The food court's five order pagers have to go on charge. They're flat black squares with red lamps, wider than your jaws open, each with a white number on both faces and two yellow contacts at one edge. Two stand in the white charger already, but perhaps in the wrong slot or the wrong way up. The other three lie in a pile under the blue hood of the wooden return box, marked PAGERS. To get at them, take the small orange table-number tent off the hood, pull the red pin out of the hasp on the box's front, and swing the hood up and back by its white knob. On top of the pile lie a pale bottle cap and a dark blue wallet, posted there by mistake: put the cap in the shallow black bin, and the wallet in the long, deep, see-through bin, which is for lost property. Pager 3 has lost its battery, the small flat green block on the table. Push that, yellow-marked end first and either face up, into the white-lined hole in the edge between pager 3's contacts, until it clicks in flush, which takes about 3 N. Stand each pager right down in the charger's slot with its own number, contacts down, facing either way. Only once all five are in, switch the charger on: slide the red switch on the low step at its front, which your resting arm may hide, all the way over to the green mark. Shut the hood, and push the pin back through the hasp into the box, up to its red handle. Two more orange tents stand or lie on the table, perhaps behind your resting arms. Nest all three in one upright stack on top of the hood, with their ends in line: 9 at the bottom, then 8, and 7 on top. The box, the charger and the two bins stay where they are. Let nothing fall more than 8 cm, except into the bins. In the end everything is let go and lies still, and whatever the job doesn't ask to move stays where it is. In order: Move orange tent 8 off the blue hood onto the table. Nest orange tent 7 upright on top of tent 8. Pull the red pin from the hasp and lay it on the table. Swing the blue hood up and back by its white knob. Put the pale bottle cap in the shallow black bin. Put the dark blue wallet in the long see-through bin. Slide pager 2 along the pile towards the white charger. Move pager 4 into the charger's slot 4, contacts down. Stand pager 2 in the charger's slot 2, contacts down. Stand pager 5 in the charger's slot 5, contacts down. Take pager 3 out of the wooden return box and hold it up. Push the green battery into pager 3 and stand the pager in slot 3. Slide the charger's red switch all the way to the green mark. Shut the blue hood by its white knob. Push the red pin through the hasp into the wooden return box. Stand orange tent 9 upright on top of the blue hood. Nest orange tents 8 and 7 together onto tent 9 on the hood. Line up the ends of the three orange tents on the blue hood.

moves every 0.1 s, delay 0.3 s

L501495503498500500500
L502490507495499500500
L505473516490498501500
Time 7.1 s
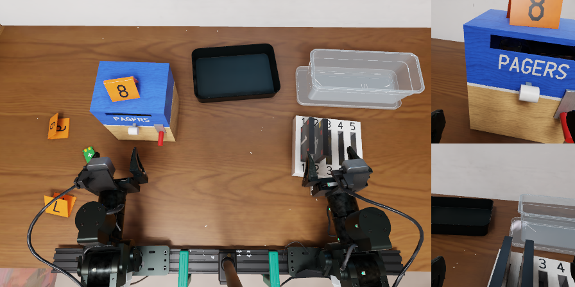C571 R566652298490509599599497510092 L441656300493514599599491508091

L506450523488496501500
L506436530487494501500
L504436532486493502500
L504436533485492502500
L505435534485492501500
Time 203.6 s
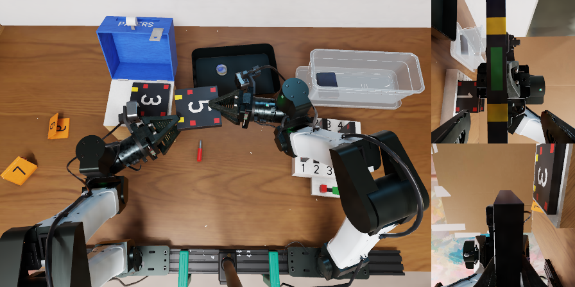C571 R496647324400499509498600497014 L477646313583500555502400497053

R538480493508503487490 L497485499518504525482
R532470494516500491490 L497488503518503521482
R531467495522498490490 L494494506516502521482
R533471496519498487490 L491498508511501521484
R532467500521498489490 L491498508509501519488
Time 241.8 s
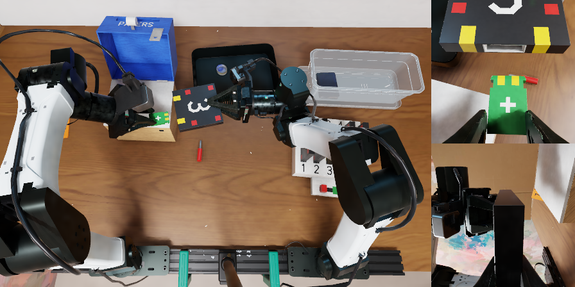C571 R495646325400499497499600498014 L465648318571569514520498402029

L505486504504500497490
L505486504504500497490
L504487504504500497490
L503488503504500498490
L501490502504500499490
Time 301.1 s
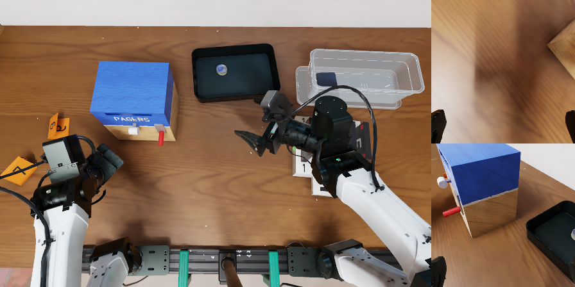C571 R517647317418532547550503586091 L421673294481590539565482573090

L464499520493480490500
L474498517496485493500
L474498518497485494500
L471498520496485493500
L471499522496485494500
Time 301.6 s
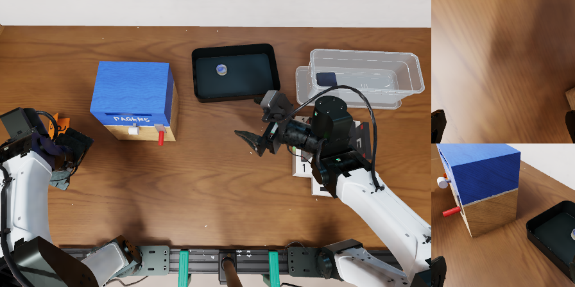C571 R517647317418532547550503586091 L406674300485596524544484588090

L471500523495485494500
L471499525495485494500
L468500529496485494500
L468501529495485494500
L468501530495485494500
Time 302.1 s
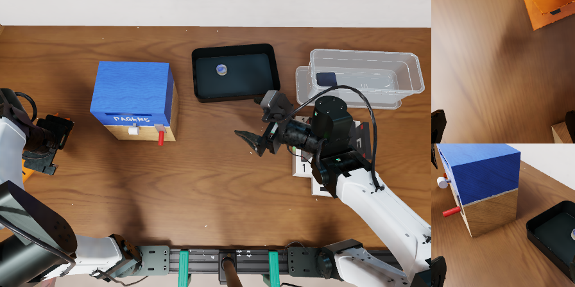C571 R517647317418532547550503586091 L395674308490598515528489595090

L467501532496485495500
L477501523497488496500
L478502522497488496500
L479502521496488496500
L476504524497488497500
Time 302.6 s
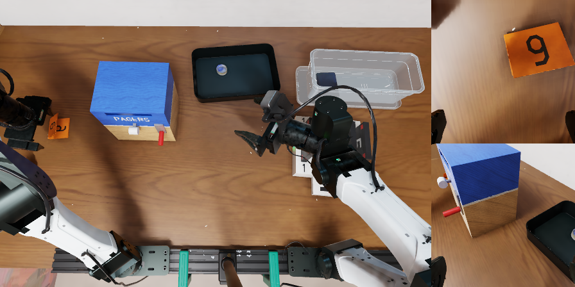C571 R517647317418532547550503586091 L382675320496600507512494599090

L482506517497490497500
L486507513498491497500
L488506511498492498500
L492506508498494498500
L496509504498496499500
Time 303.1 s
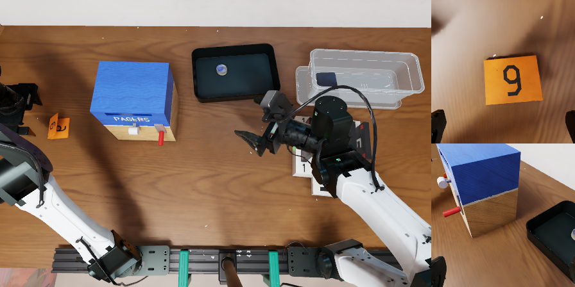C571 R517647317418532547550503586091 L375675328500600502502498600090

L499510501499497499500
L500510500499497499500
L501512499498497499500
L502514497498497498500
L502514497498498498500
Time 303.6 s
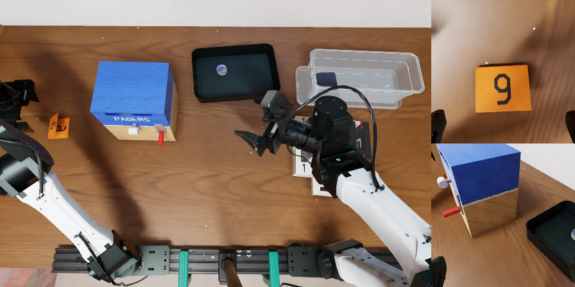C571 R517647317418532547550503586091 L373676330501600502499498600090

L503513497497498498500
L502511498498498499500
L501512498498498499500
L502512497498498499500
L502509497498498499500
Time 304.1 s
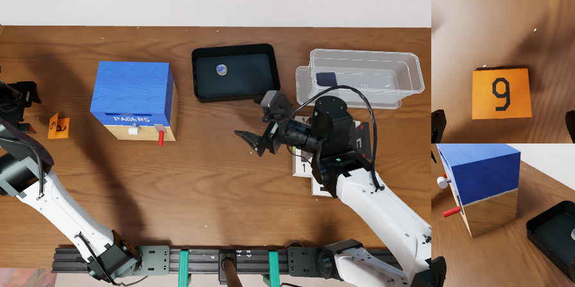C571 R517647317418532547550503586091 L373679331501600502498498600090

L503507497498498499500
L502504497498498499500
L502504497498498499500
L502503498
L502503498
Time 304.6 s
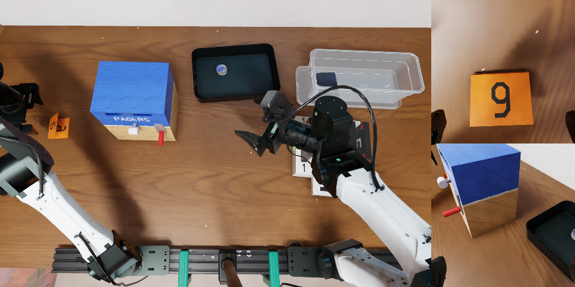C571 R517647317418532547550503586091 L373681330501600502498498600090

L502503498
L502503499
L502503499
L501503499
L501503499
L501503499
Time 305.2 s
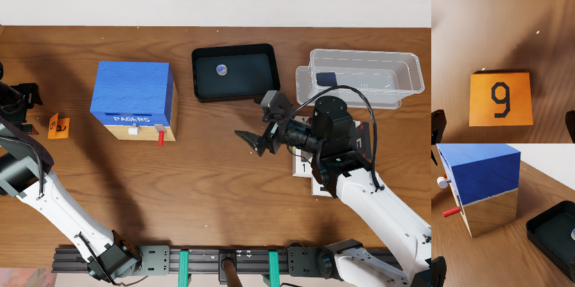C571 R517647317418532547550503586091 L373681330501600502496498600090

L501503499
L501503500
L501502500
hold
hold
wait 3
